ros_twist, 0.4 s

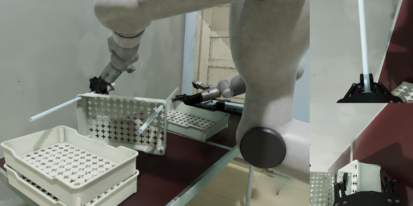R 436 -465 60, 87 37 -34, -11 -52 -84, 70. L 651 -89 177, 76 -22 -61, -64 -9 -76, 10. Camera -20 687 411, 43 -86 -26, -89 -45 0

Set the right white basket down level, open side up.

right_twist: {linear: {x: -0.012, y: -0.030, z: -0.010}, angular: {x: -0.55, y: 0.12, z: -0.03}}
right_gripper: {position: 0.070}
left_twist: {linear: {x: 0.000, y: 0.000, z: 0.000}, angular: {x: 0.00, y: 0.00, z: 0.00}}
left_gripper: {position: 0.000}
